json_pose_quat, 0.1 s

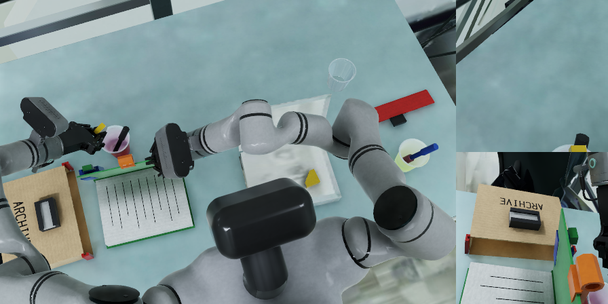R 331 124 192, 27 62 -74, 95 -8 29, 3. L 454 223 147, 34 -61 -71, -88 -47 -2, 13. Camera -68 83 1194, 34 -12 -93, -32 -95 0
{"right": {"position": [0.331, 0.124, 0.192], "rotation": [0.128, -0.652, -0.665, -0.340], "gripper": 0.003}, "left": {"position": [0.454, 0.223, 0.147], "rotation": [0.185, 0.792, -0.480, 0.330], "gripper": 0.013}}

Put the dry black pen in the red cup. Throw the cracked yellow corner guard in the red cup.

{"right": {"rotation": [0.127, -0.652, -0.666, -0.340], "gripper": 0.000}, "left": {"position": [0.456, 0.216, 0.138], "rotation": [0.189, 0.801, -0.461, 0.332], "gripper": 0.000}}
